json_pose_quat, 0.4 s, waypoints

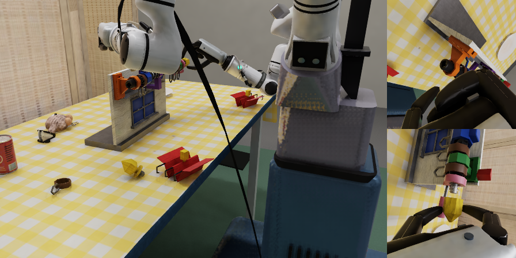R 430 -189 194, 71 51 -49, 48 15 86, 27, tips -7 75 133, -6 125 140, -14 89 85, -32 88 81, -51 93 79. L 409 184 252, 10 -60 -80, 62 -59 52, 33, tips 13 68 134, 15 123 141, 20 86 84, 37 87 77, 55 94 72. Camera -49 878 391, 36 -86 -35, -92 -39 0
{"right": {"position": [0.430, -0.189, 0.194], "rotation": [0.195, 0.453, 0.733, 0.467], "gripper": 0.027, "thumb": [-0.007, 0.075, 0.133], "index": [-0.006, 0.125, 0.140], "middle": [-0.014, 0.089, 0.085], "ring": [-0.032, 0.088, 0.081], "little": [-0.051, 0.093, 0.079]}, "left": {"position": [0.409, 0.184, 0.252], "rotation": [0.313, 0.889, 0.327, -0.061], "gripper": 0.033, "thumb": [0.013, 0.068, 0.134], "index": [0.015, 0.123, 0.141], "middle": [0.020, 0.086, 0.084], "ring": [0.037, 0.087, 0.077], "little": [0.055, 0.094, 0.072]}}

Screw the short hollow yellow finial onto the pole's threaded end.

{"right": {"gripper": 0.000}, "left": {"position": [0.414, 0.193, 0.230], "rotation": [0.396, 0.783, 0.432, -0.207], "gripper": 0.036, "little": [0.056, 0.094, 0.073]}}
